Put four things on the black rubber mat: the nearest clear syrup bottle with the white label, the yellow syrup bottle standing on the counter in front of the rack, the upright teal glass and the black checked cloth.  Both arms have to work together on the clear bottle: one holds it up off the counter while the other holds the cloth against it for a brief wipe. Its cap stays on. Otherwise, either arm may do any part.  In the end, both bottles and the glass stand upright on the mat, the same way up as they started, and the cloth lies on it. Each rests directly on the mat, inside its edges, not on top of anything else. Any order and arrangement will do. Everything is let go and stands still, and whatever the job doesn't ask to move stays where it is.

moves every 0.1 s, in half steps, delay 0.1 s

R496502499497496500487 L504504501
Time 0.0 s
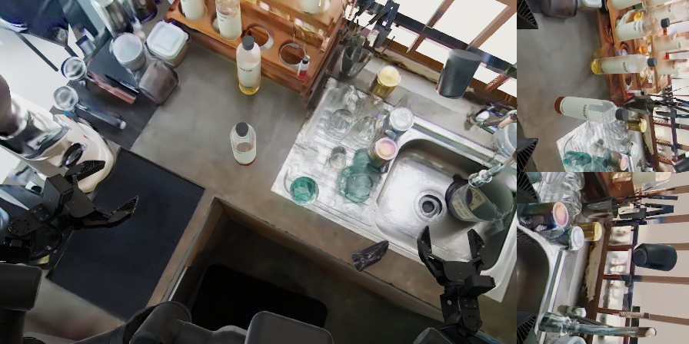C578 R623763273507528596600499493108e579788159 L429729293558558557571499430108e379727192

R493504496492490501487 L509508502
R485510490484478500489 L523518504499498501500
R481512486477468499495 L532524507e501482490
R479520481470460495500e614436470 L546536508497498503500e499476492
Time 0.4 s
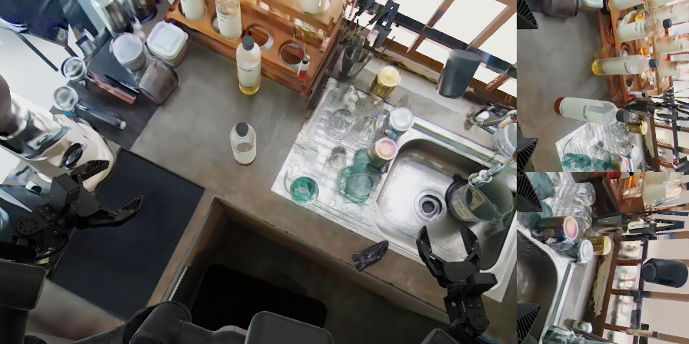C578 R618765271491538592600501509095e589783157 L433731294557558558572499430108e379727193

R476520482468454491500 L550550512495494503500
R476524479468452488500 L566556513495494503500
R473528479471450488500 L570560514496494504500
R473528479472450486500 L573562514495496506500
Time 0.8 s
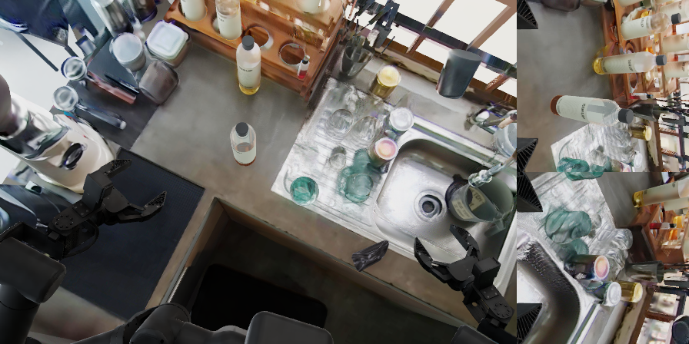C578 R612770267465557574590500543095e609767153 L444741298552560561576500435108e378723195

R473532479472450483500 L573562514493496505500
R473532479476448482500 L573562514495496503500
R475532480479446481500 L573564514495496503500
R475534480482446478500 L572562515493498502500
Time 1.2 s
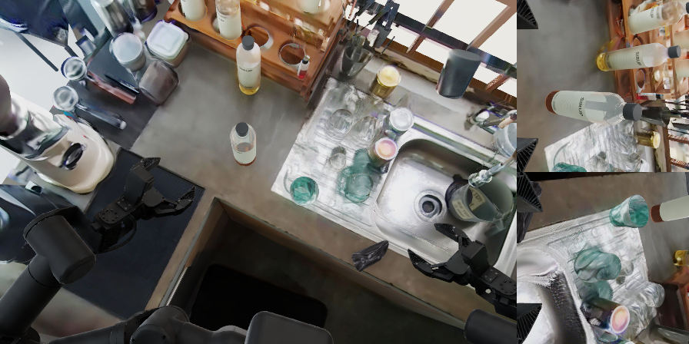C578 R605776263449573546567500574095e622751154 L458752302547563562579501439108e377719204

R476532482484448478500 L572560515493498502500
R476532482487446478500 L565554517495496503500
R479530484490446478500 L560550513495498503500
R478530486494444479500 L551540515
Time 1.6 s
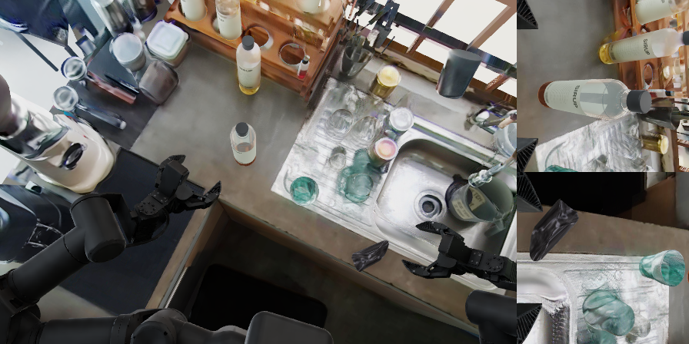C578 R600783258449584518534500594095e627743160 L471762307544565562581501441108e378717219

R475530489496444480500 L541534517496498502500
R475532489497444482500e503496545 L529524518
R474532490500444484500e503492542 L526518515
R482530487500448484500 L515510513
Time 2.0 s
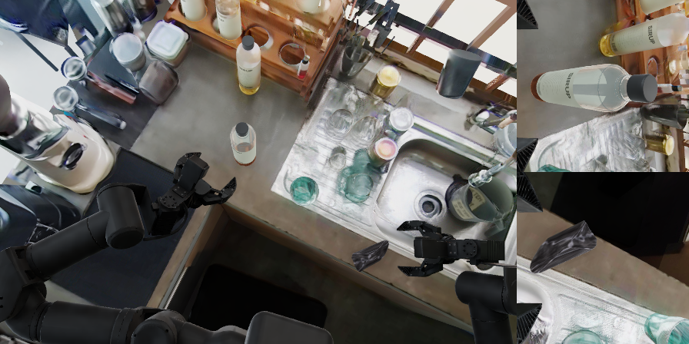C578 R595789255458591497493500600095e627743169 L478767310543566561581500442108e380716230

R482528490501452487500 L508506509
R484522494502462491500 L502502507
R487518497504470493500e504484520 L500502503
R493512496502480494500e509472511
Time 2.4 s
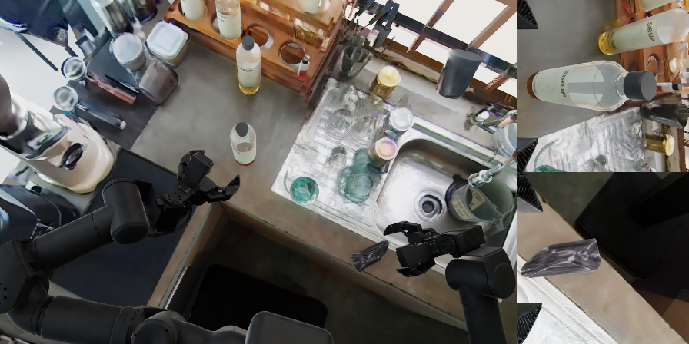C578 R591795253466593488465500594095e627744175 L479767311543567561581500442108e380717232

R500506497501488496500
R500502500501494499500
hold
hold
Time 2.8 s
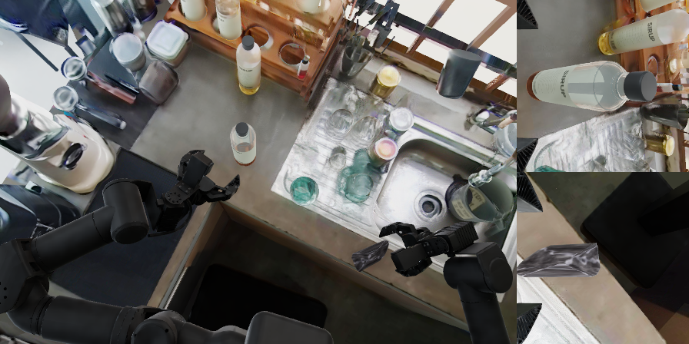C578 R591795253469594486460500592095e627742176 L479768311543567561581500442108e381717233

hold
R496514502 L506502508
R492528501 L512504516
R483554495499502501500 L529508536
R475576492e500504497 L542512553
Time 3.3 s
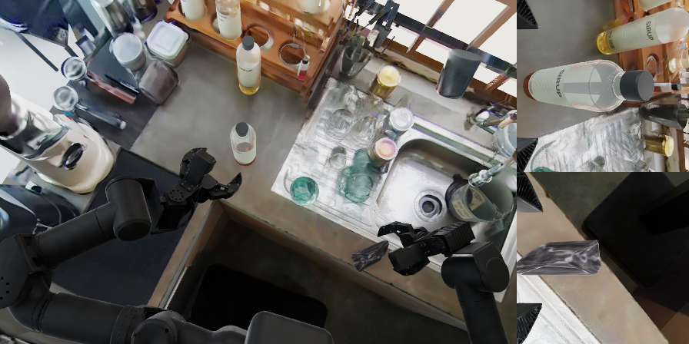C578 R590800254469594488461499592095e627743176 L482768315543566561581501442108e383717238

R474576487e500502497 L545514558
R482560487496502499500 L540514557
R490538494 L533512548
R491528492 L528510538
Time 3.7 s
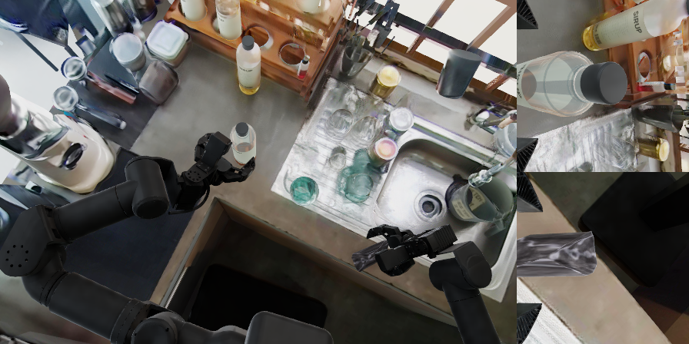C578 R586812252468594487462500592095e626744176 L490771326543566561581500442108e389717250

R496514496 L517508526
R497506497 L511504518
Re504488501 L503502508
Re504488501
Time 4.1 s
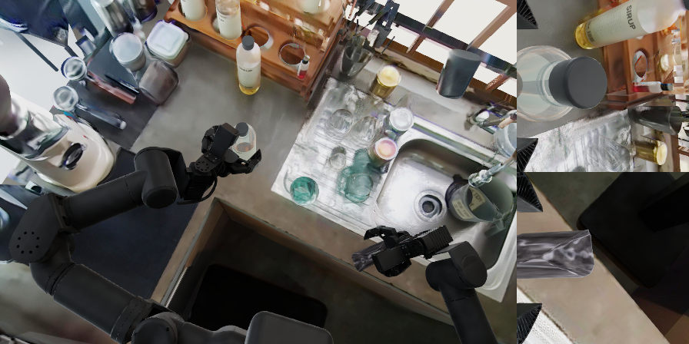C578 R585814252468594487462500592095e626744176 L493772330543567561581501442108e392718254

R504498498
hold
hold
hold
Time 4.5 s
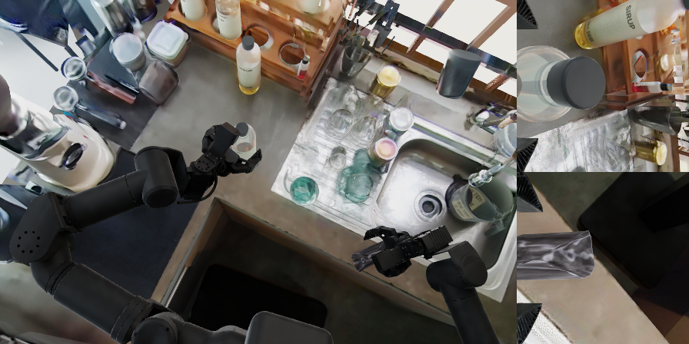C578 R585814251468594487462500592095e627743176 L493772330543567561581501442108e392718255

hold
R500500500500500500460 L500500500499500499460
R500500500500500500460 L500500500499500499460
R500500500500500500460 L500500500500500500460
R500500500500500500460 L500500500500500500460
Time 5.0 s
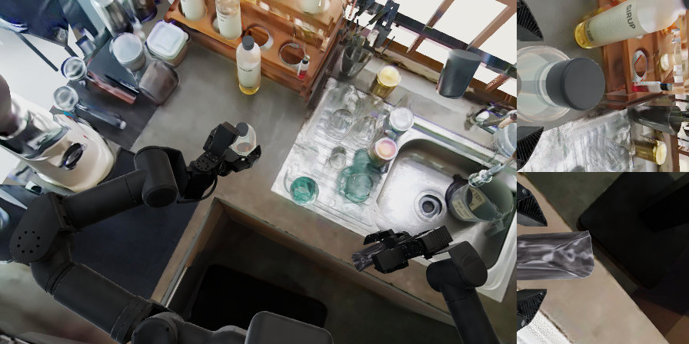C578 R585814251468594487462500592058e627743176 L493772330543567561581500442073e392718255

R500500500500500500460 L500500500500500500460
R500500500500500500460 L500500500500500500460
R500500500500500500460 L500500500500500500460
R500500500500500500460 L500500500500500500460
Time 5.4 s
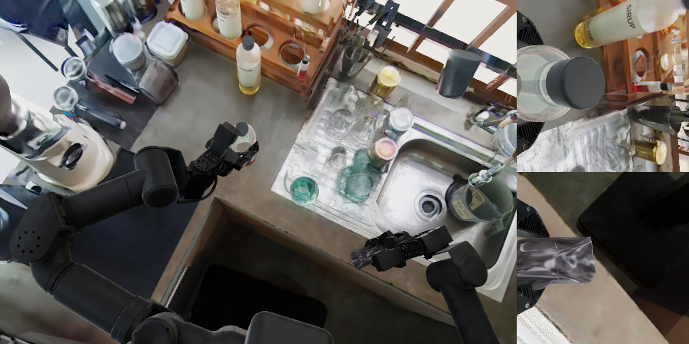C578 R585814251468594487462500592044e627743176 L493772330544567561581500442067e392718255

R500500500500500500460
R499488501 L499490499
R499476501 L499480499
R493442505501502501490 L491456492500498500490
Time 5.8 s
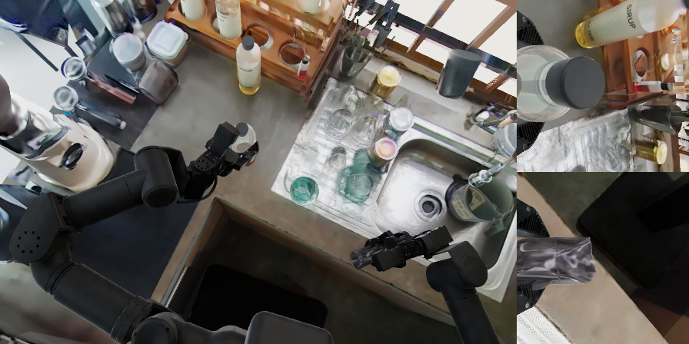C578 R585812251468594486462501592044e627742176 L493772329543568559581500441067e391717254

R488416508500504503490 L481432491503494500490
R467396519499508507490 L462420480507490498490
R448388529498514511490 L445426465505488497490
R422398540497518519490e500482540 L439446457504488498490
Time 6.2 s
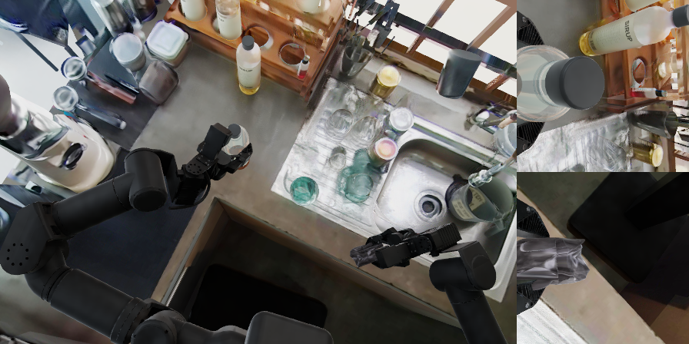C578 R579794254462591486469501595044e628739179 L485761323539568561584499446067e387716248

R406414546496522523490e495488549 L441458461506488500490
R395436549496526526490 L453472466504490498490
R386450551497528527490 L460478473504492498490
R381462553499528528490 L475482483
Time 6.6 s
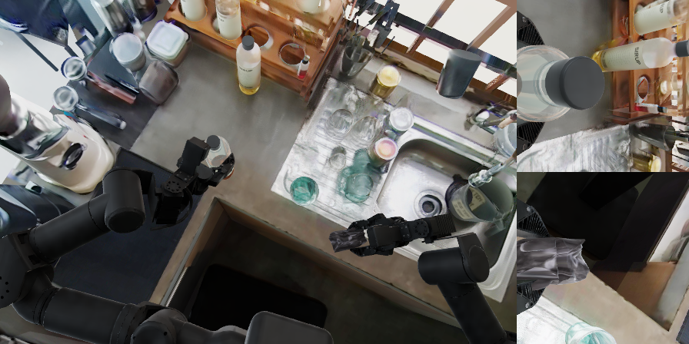C578 R558780264444582493488501599044e625740188 L475757315535568564588499452067e382716236

R380468554499526528490 L484484491
R380476554500528527490 L494486498
R377480554502528525490 L499488501
R379482553502528525490 L500490503
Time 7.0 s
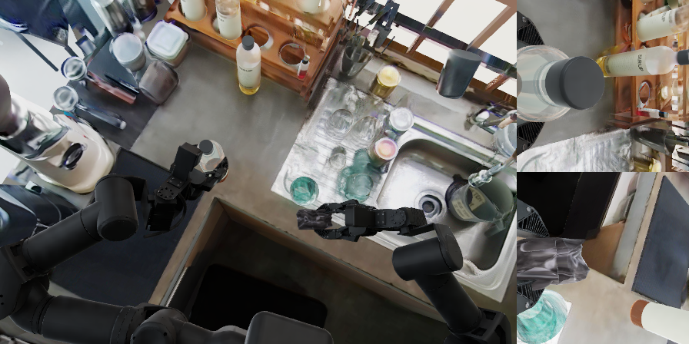C578 R534775276429570508510500599044e617748198 L473757314535568565588500453067e380716232

R379486556503528524490 L500490503
R380490557504526522490 L500490503
R379490556504526522490 L502490504
R390494552503524518490 L502490504
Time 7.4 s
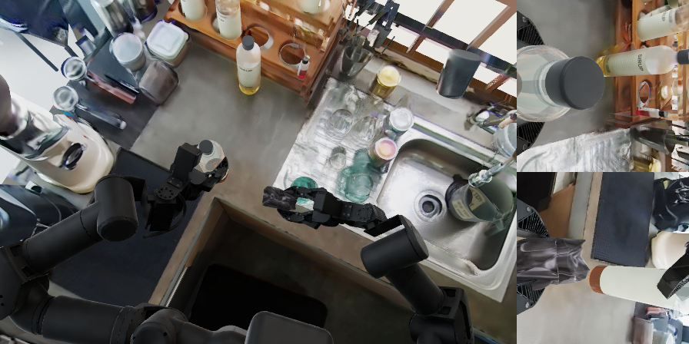C578 R511772289423559526531499595044e603760208 L473757314535568565588500453067e380716232

R402498547502522515490 L502490504
R425498540504518511490e419542519 L502490504
R437500529502514510490 L502490504
R457502521502508507490 L500490503
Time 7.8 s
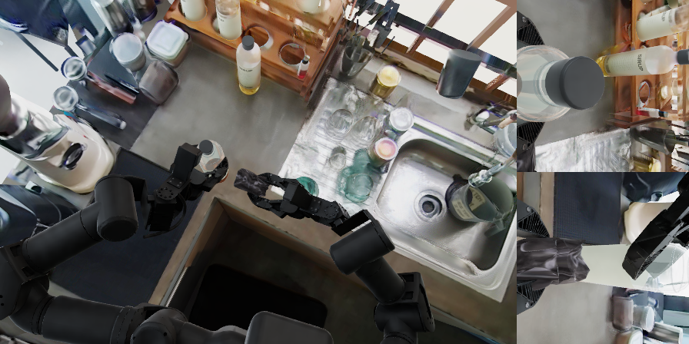C578 R495772298423552538544499590044e587768213 L473756314535567565588500453067e380716232

R472504510500504506490 L500494503
R489502506
R496500502e503496503
Re507494504
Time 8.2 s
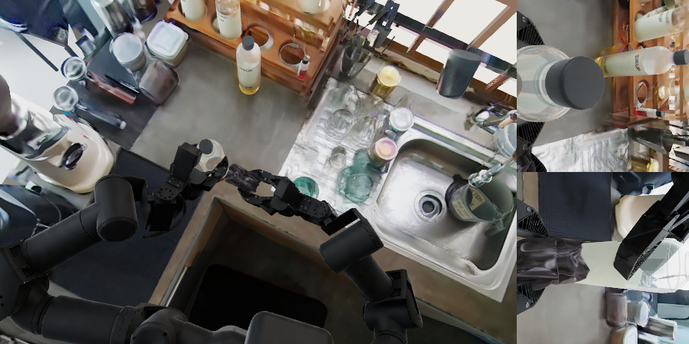C578 R492772299423550540546500589044e583770214 L473756314535567566588500453067e380716232

hold
hold
hold
R493500505
R491500508
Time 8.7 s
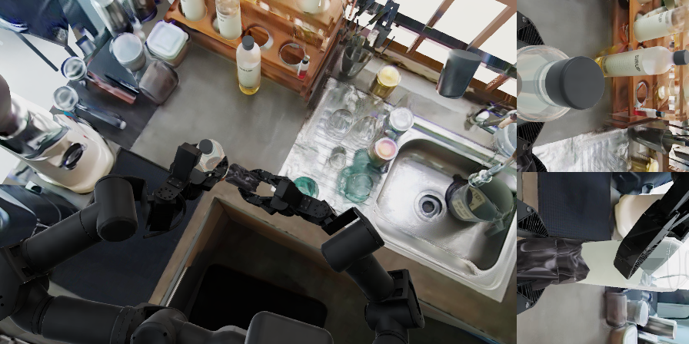C578 R492772300423550540546500589044e583770214 L473756314535567566588500453067e380716232

R489498506
R492498509
R488498511e507484514
R491498508e511482515
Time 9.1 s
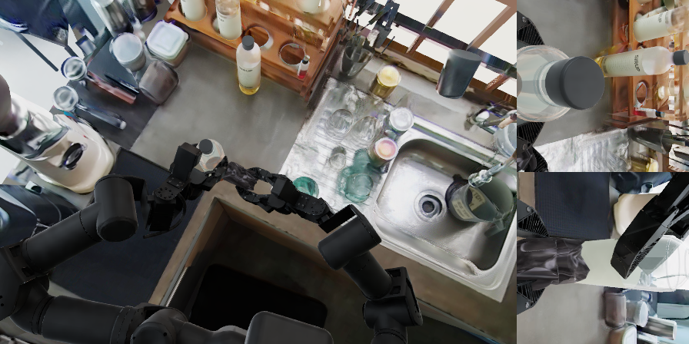C578 R489772301423549540546501589044e583769215 L473755314535567566588500453067e380716232

R495500509
R491500508
R490500505
R492498503
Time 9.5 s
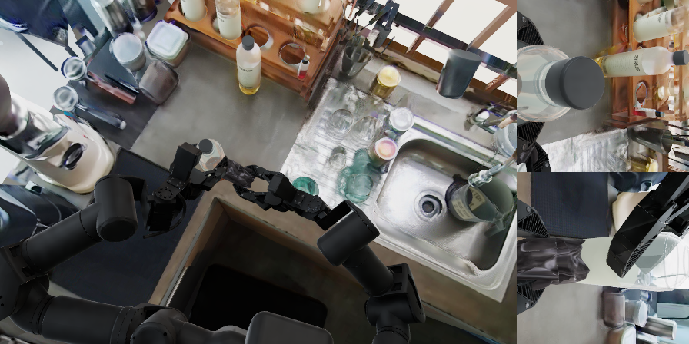C578 R488772302423550540546500589044e584767217 L473755314535567566588500453067e380716232

R489498504e506484511
R486498507e507482514
R500500500
R500500500 L504500496
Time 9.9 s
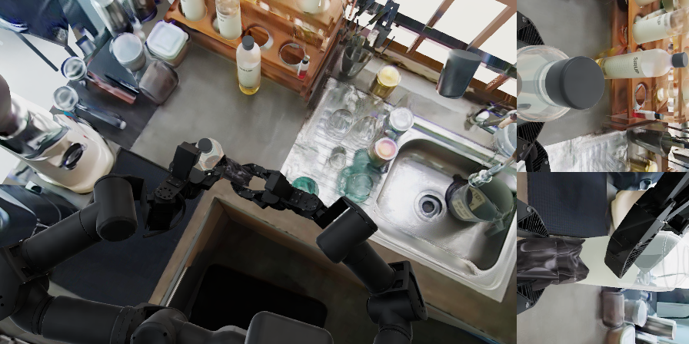C578 R487772303423550540546500589044e584765219 L472755315534566566589500454067e380716232

L504500496
L503500497
R497510500 L503502497
R497522500 L503502497
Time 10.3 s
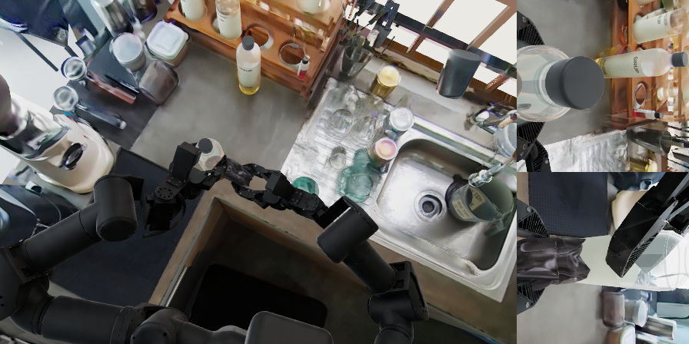C578 R487773304423550540546500589044e585766218 L472755315534566566589500454067e380716232

R499540499 L504502496
R498552496 L504502496
R500552494 L504502496
R500548494e513504488 L504502496
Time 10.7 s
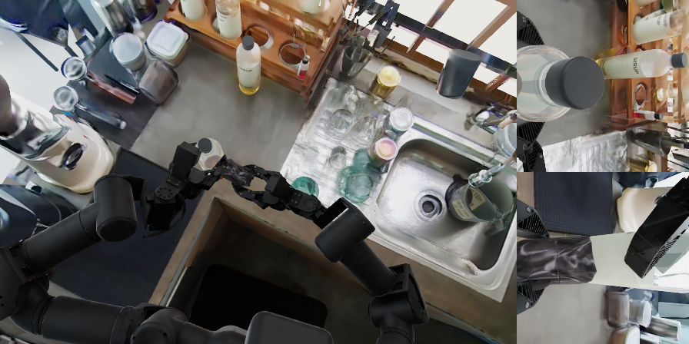C578 R487781304423549540546499589044e586767216 L472755315534566566589500454067e380716232

R498514496e513492501 L503502497
R500482500
R495452506
R493442505
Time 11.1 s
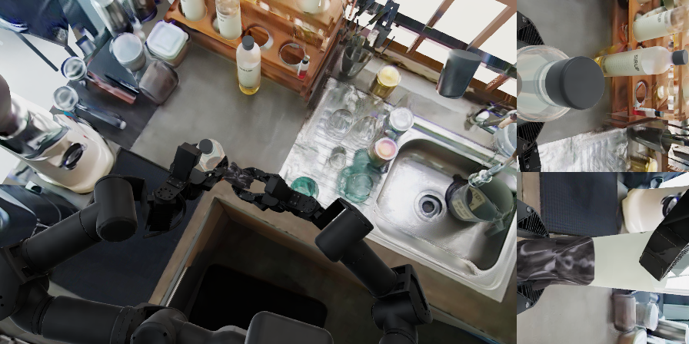C578 R487781303423551539546501589044e587766216 L472755315535566566589500453067e380716232

R495446503
R496450504 L504502496
R496470502e505484512 L505502494
R494482500e506488508 L505504494
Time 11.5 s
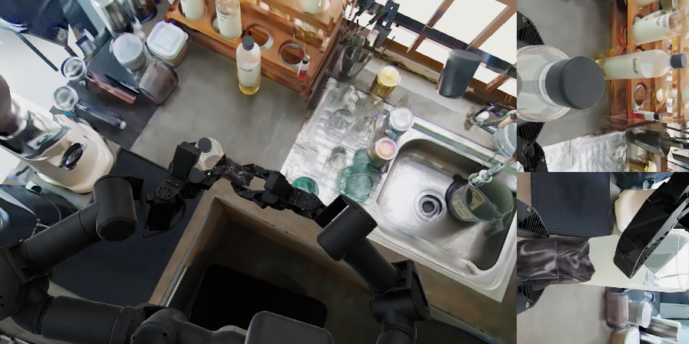C578 R487773304423550540546501589044e586763219 L472755315534566567589501454067e380716232

R499492499 L507504493
L507502493
R500500500 L505502494
L505502494
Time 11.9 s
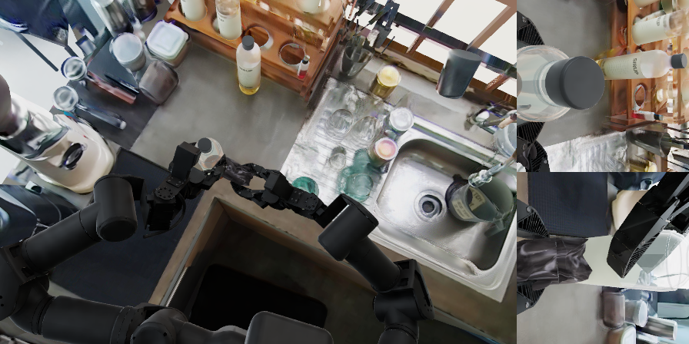C578 R487773304423550540546500589044e587762220 L472755315534566567589501454067e380716232

L505502494
L505502494
L505502494
L505502494
L505502494
L505502494
L504502496
L504502496
L505502494
L504502496
R512502492499500499490 L493502496497500500490
R525506487 L479502497497498500490
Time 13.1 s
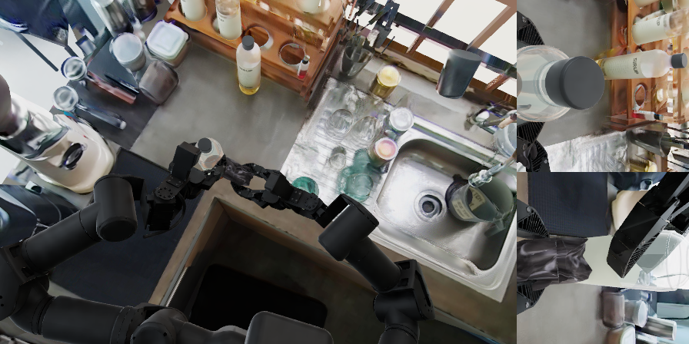C578 R487773303423550539546500589043e590762218 L472755314534567566589500454067e380716230

R561510474497496495490 L444502504500494500490
R588514460495490490490 L410498511503488500490
R618510454495488488490 L379498513501484501490
R629506448495488485490 L366498513501484501490
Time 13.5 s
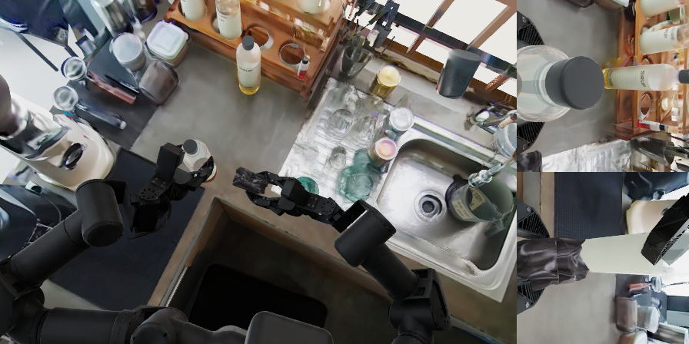C578 R502775295423555532539501592043e601758212 L458756314532567566590499457067e378717220

R637506447495488482490 L356496512501482501490
R634502448496486483490 L357496508501482501490
R637508450497486482490 L360498505501484501490
R637516447496486480490 L360498502503484500490
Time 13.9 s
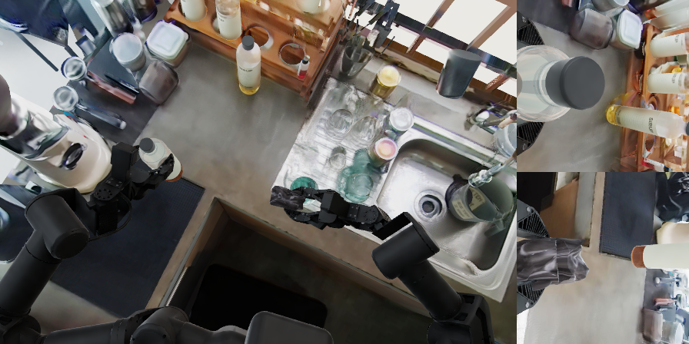C578 R529776284427565522529500596043e617748199 L431756315526567569594500466067e377720204

R633532446496486480490e546466423 L369506497503484500490
R629546448495486482490e535476424 L379514495500484500490
R606572452493490486490 L409532494500488500490
R593588462495494488490 L425544498500490500490
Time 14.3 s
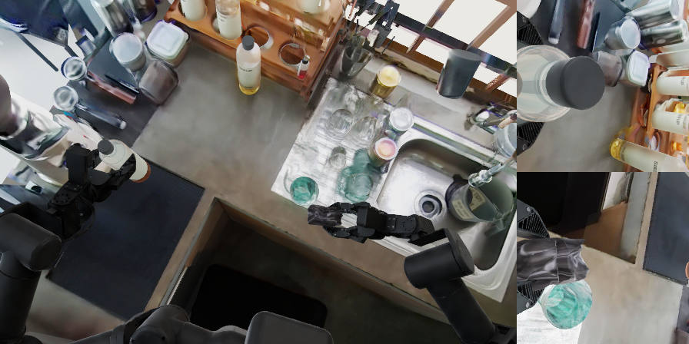C578 R553784274434574513518499598043e625742186 L409759314519567572597500474067e379724194

R560596468495494493490 L457550497499494499490
R541594478496496496490 L474548499
R522580484 L489534498
R512566489 L493522499
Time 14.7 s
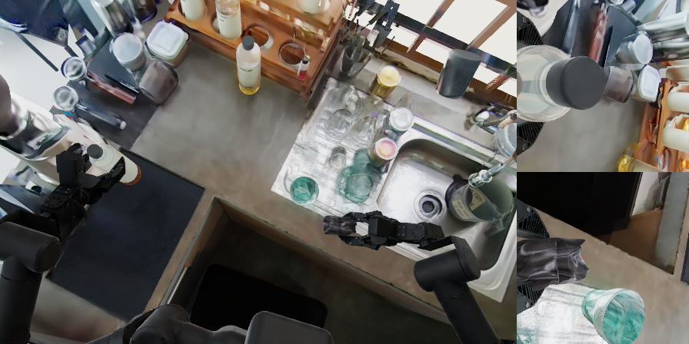C578 R563802270436576509514500599043e626743180 L403768314518567572597499476067e380727190

R504542496 L496508502
R500528497 L496502502
R500514500 L494500500
R501508499 L494500500
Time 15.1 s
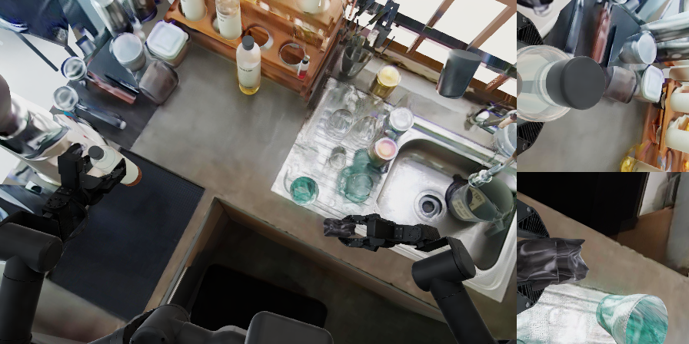C578 R563807269436576509514500599043e626745179 L403769314518567572597499476067e380727190

R501504499 L494500500
L496500502
L496500502
L496500502
L496500502
L496500502
R500498500500500497533 L496500499501498501540
R501496499500500497533 L496500496501498501540
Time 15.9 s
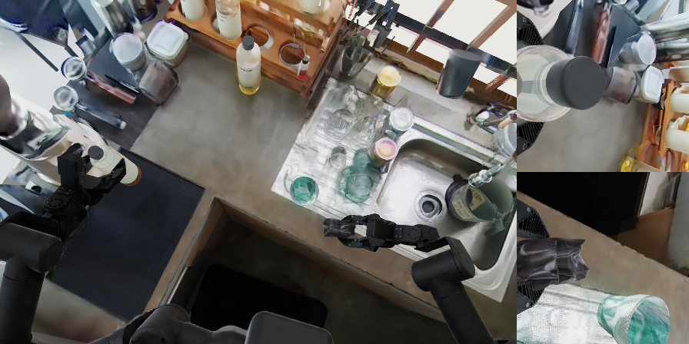C578 R563808269436577509515501599045e626745179 L403769314518567572597500476069e380727190

R503494500500500500530 L498502493500500500538
R501490501501500501513 L498508490497500500523
R507478501 L496512478494500500508
R511468499 L495514466493500502500
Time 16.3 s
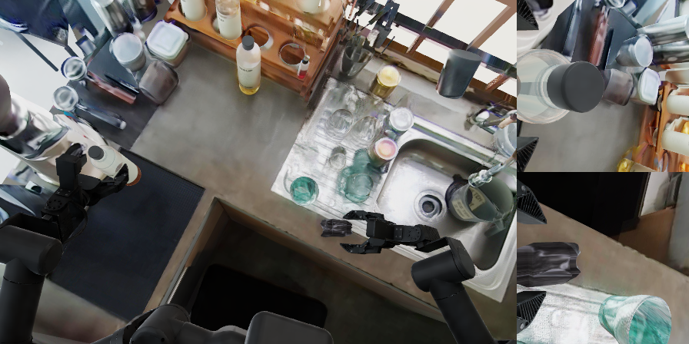C578 R564807269436577509515501599074e626744178 L402768313517566573597500477108e381728187

R532440494 L500524433490504502500
R550418486 L507532407486508504500
R579406477501502501500 L531536405483514504500
R596408464503500503500 L558534416486520504500
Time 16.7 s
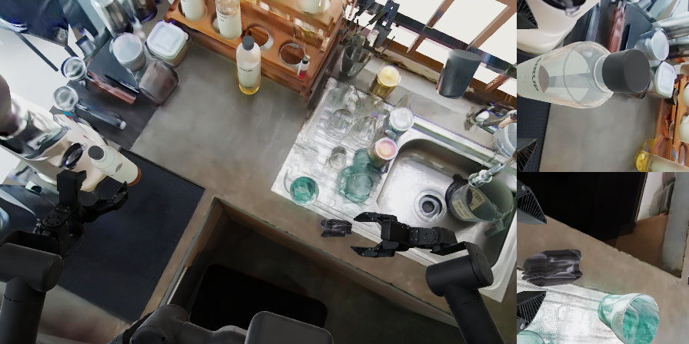C578 R572793265435576508514502599074e629737173 L404772299520571567596500471108e384727179

R612420458503502503500 L597532436488528505500
R616430453503502503500 L622532453489532504500
R620444446502502504500 L639528473490532502500
R623452443 L639526481492528503500
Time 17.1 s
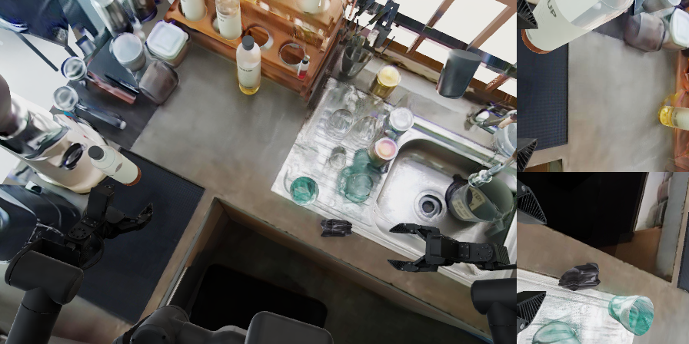C578 R594779255433573509513500599074e631726162 L427777290531575559588500453108e384726180

R614462446500504503500 L641520486495526503500
R605466451502502504500 L641520488496524502500
R584476459 L641520491494524500500
R567482469500502503500 L640520490493524502500
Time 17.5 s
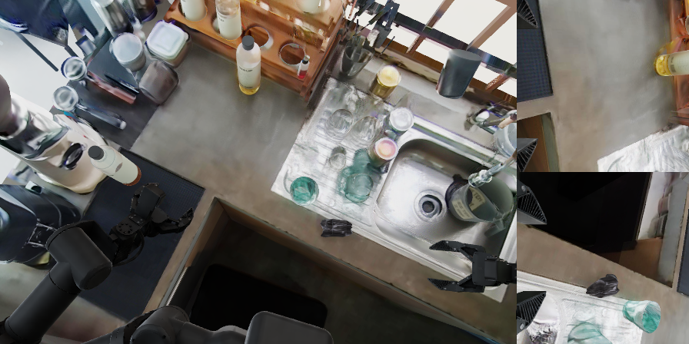C578 R615772244431572509514501599074e631721156 L455779290539576552580501440108e379723200

R543488479 L640520490495522503500
R529492488 L640520490495522503500
R512494495 L640522490493522502500
R503496500 L636520494495522503500
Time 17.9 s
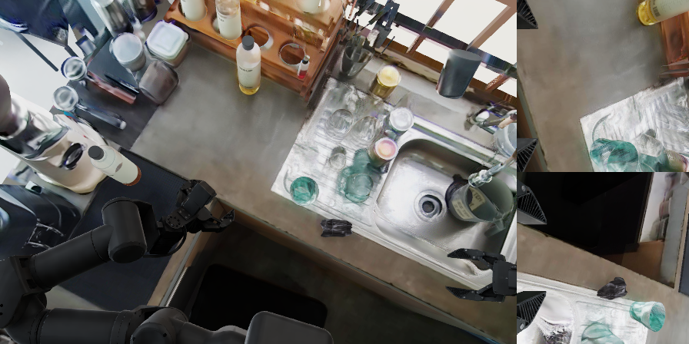C578 R622771241431571509515501599074e631720156 L483780291545577546571501430108e382719232

R499496501 L634520496495520503500
R499496501 L634520496497520503500
R499496501 L623518497497518503500
R499496501 L613518496496516504500
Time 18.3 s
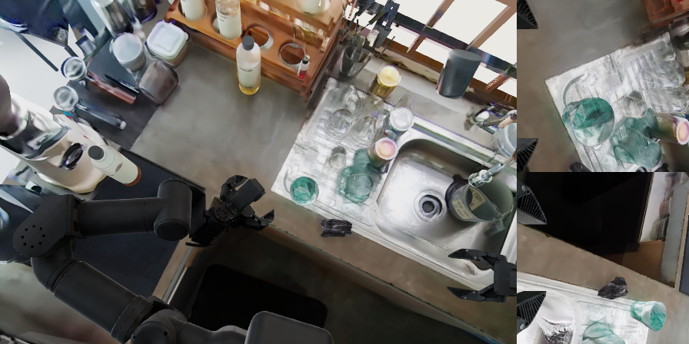C578 R622771241431571510515501599074e631720156 L511782291550577539561500421108e397717260

R499496501 L588516500497512503500
L571514498497510503500
L544512499497506503500
L528508498
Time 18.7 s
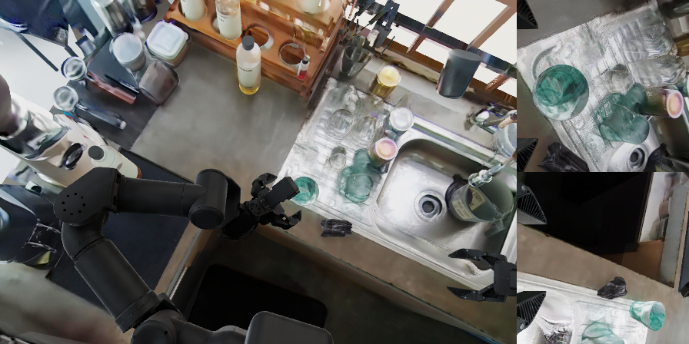C578 R622771241430571510515501599074e631721156 L526783292552578535556500417108e411717273

L510508498
L501508496
L496510496
L496510496
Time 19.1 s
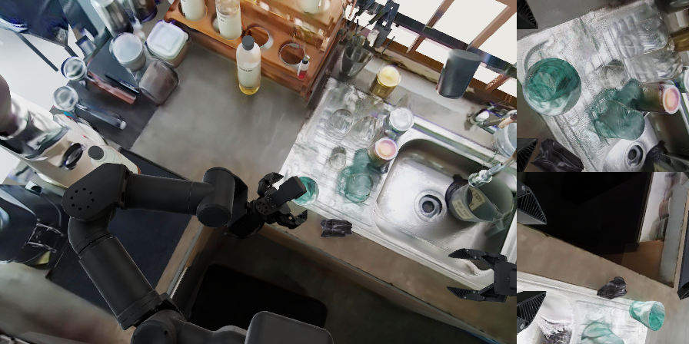C578 R622771241430571510515501599074e631721156 L528784292552578535556500417108e414716274

L496508496
L496508496
L496508496
L496508496
L496508496
L497506497
L497504497
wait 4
L507514504
L516524509
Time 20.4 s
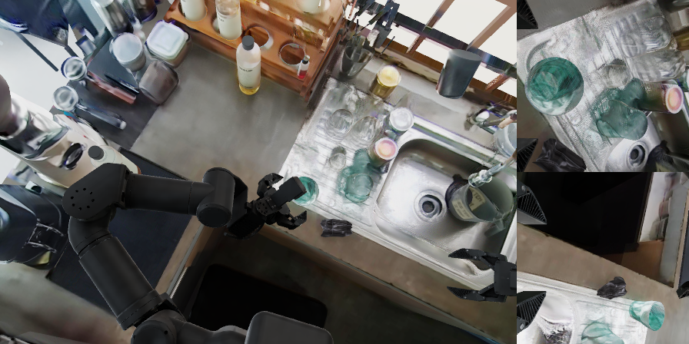C578 R622771241430571510515501599074e631721156 L528785292551579535556501417108e416718275

L535544518
L547560523
L542562521
L534554516
